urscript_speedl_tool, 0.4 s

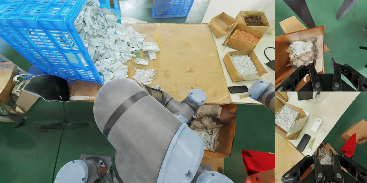R 659 661 273, 17 96 21, 55 8 -83, 43. L 250 840 252, 0 100 0, -90 0 44, 61. Camera 754, -3 88 47, 100 4 0

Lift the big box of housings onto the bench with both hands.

speedl(in_tool([-0.128, 0.016, 0.241, 0.17, 0.33, -0.63]), a=5) # right
rq_move(81) # right
speedl(in_tool([0.001, 0.001, -0.001, 0.00, 0.00, 0.00]), a=5) # left
rq_move(79) # left
